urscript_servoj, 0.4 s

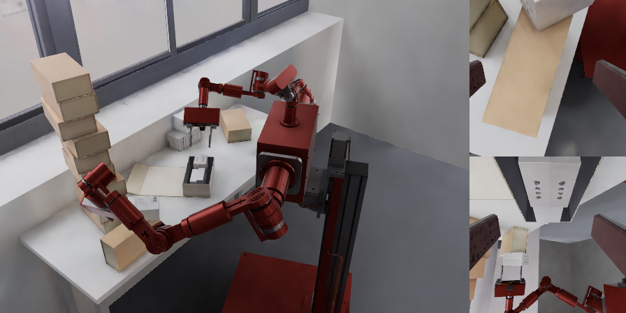R joints -33 47 46 -68 109 95 99, 482 -270 157, -14 75 -65, -98 -19 -1, 80. L joints -152 -73 115 -69 -67 111 63, 564 321 189, -4 -49 -87, -100 10 0, 94. Torso joints 589. Base. Head -12 41. Camera -120 1393 1293, 21 -80 -56, -97 -26 0
servoj([-0.5795, 0.8271, 0.8087, -1.1927, 1.9055, 1.6567, 1.7228]) # right
rq_move(39) # right
servoj([-2.6527, -1.2660, 2.0042, -1.2029, -1.1753, 1.9447, 1.0963]) # left
rq_move(1) # left
set_torso([0.589])
set_base([0.000, 0.000, 0.0000])
set_head([-0.2105, 0.7202])

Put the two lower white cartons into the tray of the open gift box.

servoj([-0.5714, 0.8233, 0.8104, -1.1951, 1.9099, 1.6670, 1.7310]) # right
rq_move(0) # left
set_base([0.000, 0.000, -0.0003])
set_head([-0.2101, 0.7192])
